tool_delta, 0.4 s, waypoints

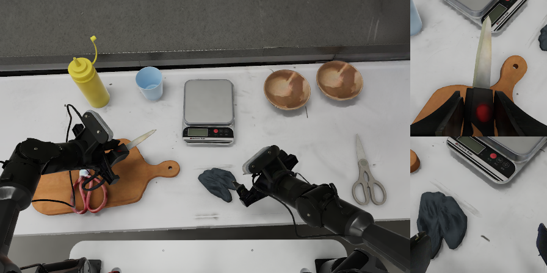R 103 775 239, -43 74 51, 75 -2 66, 98. L -212 728 275, 50 78 39, 61 1 -79, 27. Camera 863, -1 92 39, 100 1 0

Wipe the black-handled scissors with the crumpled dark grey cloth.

R497446499513511491501 L529553504488506515473
